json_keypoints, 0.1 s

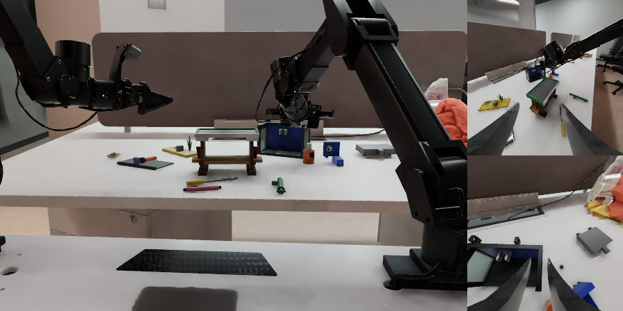R 631 -190 87, 81 -31 -49, -36 -93 -1, 26. L 387 136 179, 58 -81 -12, -82 -58 -1, 67. Camera -474 -85 264, 97 8 -23, 8 -100 0
{"right": {"points": [532.9, -152.8, 146.4, 638.9, -168.1, 87.5, 622.3, -211.5, 87.2]}, "left": {"points": [318.4, 233.2, 192.8, 351.8, 110.8, 178.4, 423.2, 161.3, 179.5]}}

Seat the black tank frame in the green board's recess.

{"right": {"points": [538.9, -154.4, 142.2, 644.4, -168.8, 82.3, 628.5, -212.0, 82.2]}, "left": {"points": [318.5, 233.3, 192.9, 351.3, 110.6, 178.3, 423.5, 161.6, 179.4]}}
